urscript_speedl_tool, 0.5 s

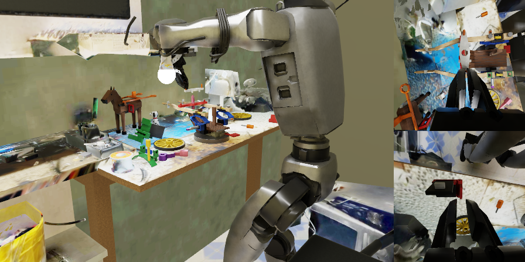R 277 237 1102, -3 100 -3, -52 -4 -85, 14. L -36 150 973, 41 86 30, 58 1 -81, 4. Camera 302, 0 29 96, 100 0 0

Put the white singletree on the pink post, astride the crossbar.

speedl(in_tool([0.000, 0.000, 0.000, 0.00, 0.00, 0.00]), a=5) # right
rq_move(208) # right
speedl(in_tool([-0.006, -0.004, 0.008, -0.03, -0.01, 0.02]), a=5) # left
rq_move(255) # left
